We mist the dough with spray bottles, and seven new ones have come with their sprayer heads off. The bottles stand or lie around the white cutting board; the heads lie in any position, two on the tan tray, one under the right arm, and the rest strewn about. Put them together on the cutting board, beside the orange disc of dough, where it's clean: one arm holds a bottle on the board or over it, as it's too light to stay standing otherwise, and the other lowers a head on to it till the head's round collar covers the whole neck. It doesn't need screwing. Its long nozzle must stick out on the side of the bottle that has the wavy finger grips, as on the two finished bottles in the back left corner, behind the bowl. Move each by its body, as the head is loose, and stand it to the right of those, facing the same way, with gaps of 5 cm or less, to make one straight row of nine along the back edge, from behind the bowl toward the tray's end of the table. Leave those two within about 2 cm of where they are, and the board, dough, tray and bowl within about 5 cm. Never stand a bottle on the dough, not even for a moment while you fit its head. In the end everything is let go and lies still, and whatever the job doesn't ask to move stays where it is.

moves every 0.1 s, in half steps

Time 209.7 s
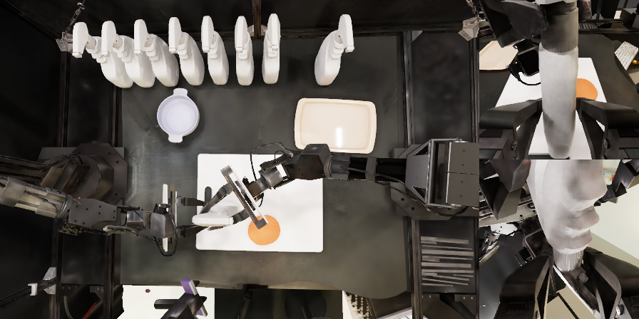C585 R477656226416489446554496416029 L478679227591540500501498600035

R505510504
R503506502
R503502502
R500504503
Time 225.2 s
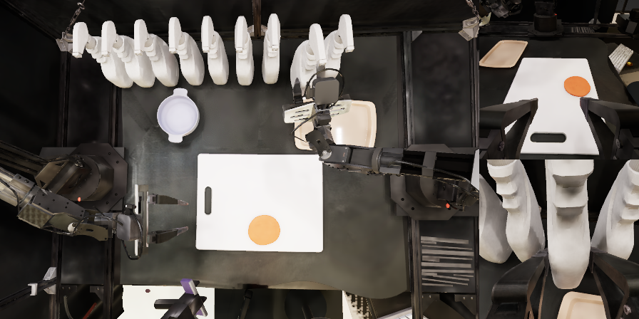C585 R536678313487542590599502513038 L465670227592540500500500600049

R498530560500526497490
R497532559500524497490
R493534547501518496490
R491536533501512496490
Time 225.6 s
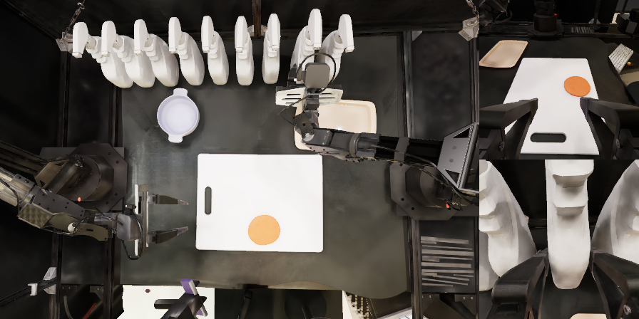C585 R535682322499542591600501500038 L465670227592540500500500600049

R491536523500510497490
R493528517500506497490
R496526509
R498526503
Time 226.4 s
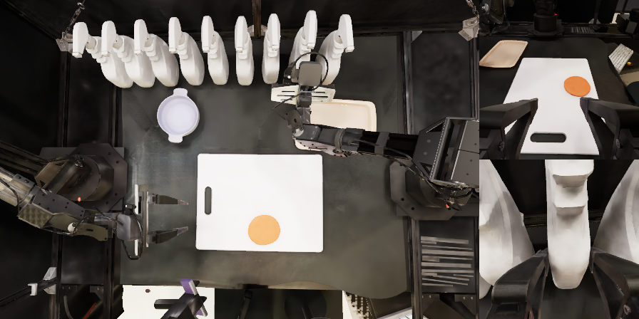C585 R534689325504542590600501495038 L465670227592540500500500600049

R499520502
R500514500
R500510500
R500510500
R498510499
R500510500
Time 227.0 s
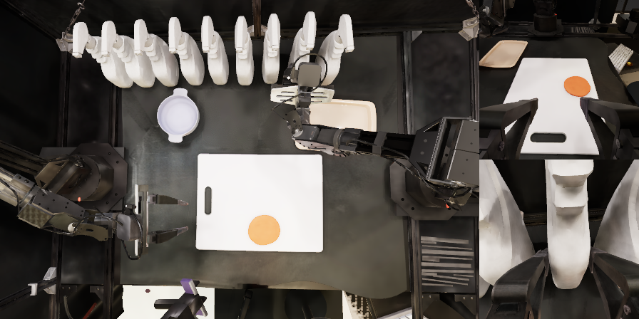C585 R534690325504542591600501495038 L465670227592540500500500600049

R500508500
R501506498
R503504500
R501504498
hold
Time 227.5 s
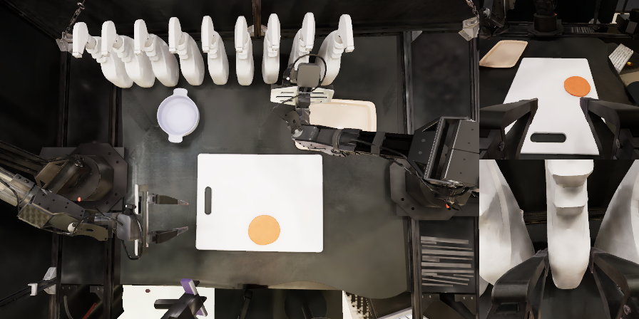C585 R534691325504542591600500496038 L465670227592540500500500600049

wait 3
R498504499
R500506500
R500504500
hold
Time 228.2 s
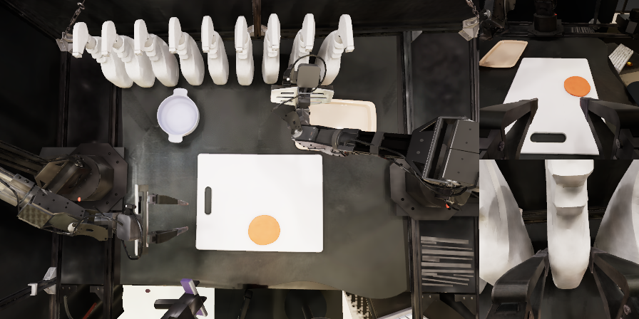C585 R534692325504542591600500496038 L465670227592540500500500600049

R499502502500500500514
R499502502500500500512
R500502500500500500511
hold
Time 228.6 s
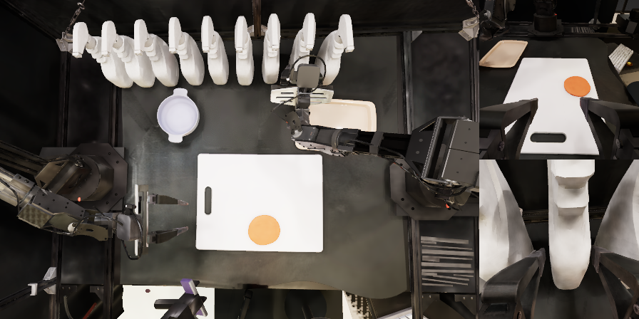C585 R534692325504542591600500496049 L465670227592540500500500600049

hold
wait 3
R497490483
R499484467
R496476450
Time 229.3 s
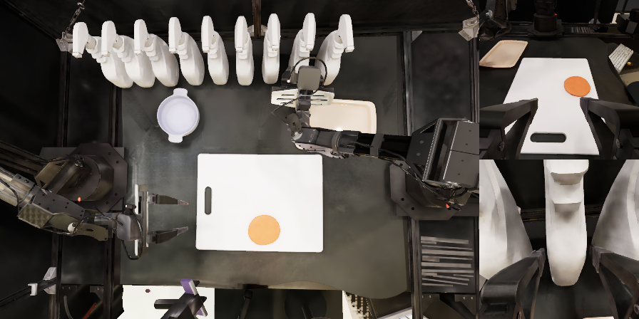C585 R535692324505542591600500495049 L465670227592540500500500600049

R493472448
R494476454
R498482469
R501470468
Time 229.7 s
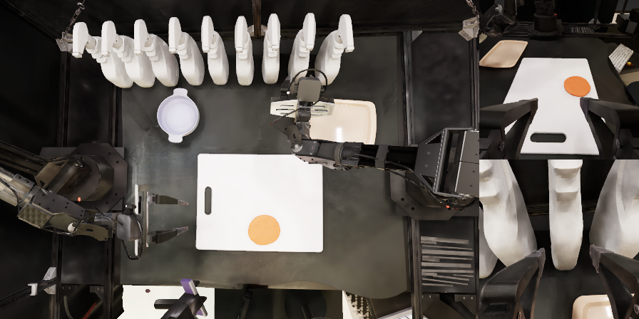C585 R534688316504542591600500495049 L465670227592540500500500600049

R501456464502502501500
R498464472
R497480483
R497490493
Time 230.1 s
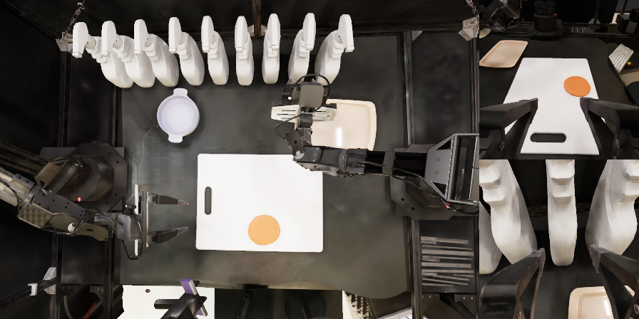C585 R534684313505542591600500494049 L465670227592540500500500600049

R498490496
R498492496
R497492498
R497494498
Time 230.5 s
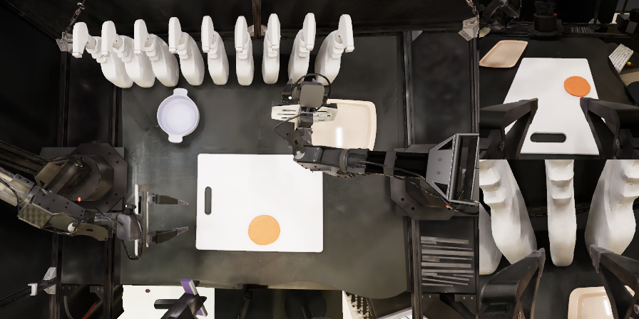C585 R535684313505542591600500494049 L465670227592540500500500600049

R497496498
R497496498
R497498498
hold
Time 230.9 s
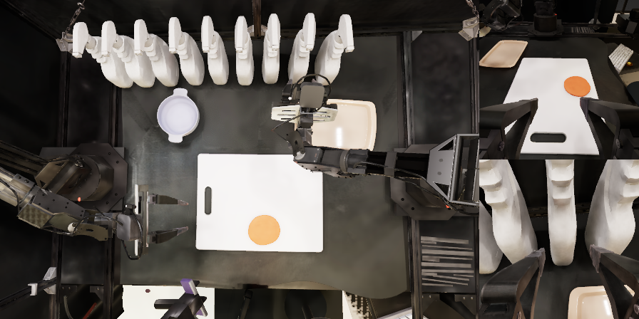C585 R534684312505542591600500494049 L465670227592540500500500600049

hold
hold
hold
hold
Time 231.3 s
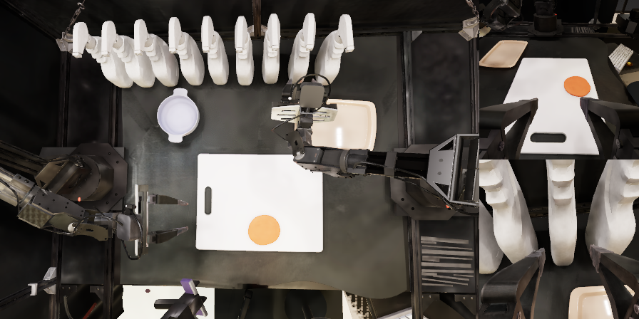C585 R534683312505542591600501494049 L465670227592540500500500600049

hold
hold
hold
hold
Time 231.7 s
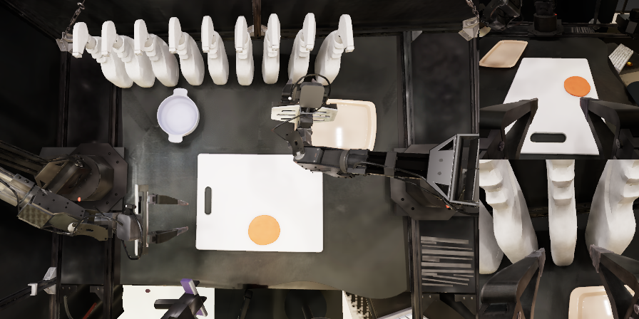C585 R534683312505542591600501494049 L465670227592540500500500600049

hold
hold
hold
hold
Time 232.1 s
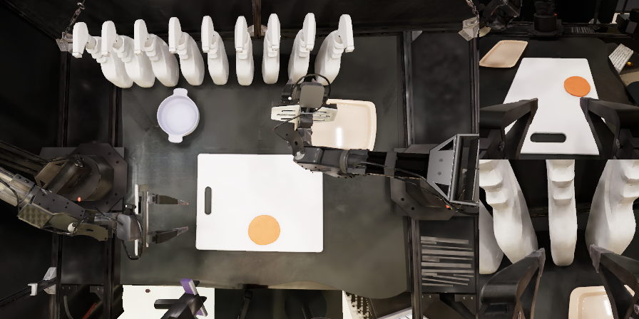C585 R534683312505542591600501494049 L465670227592540500500500600049

done
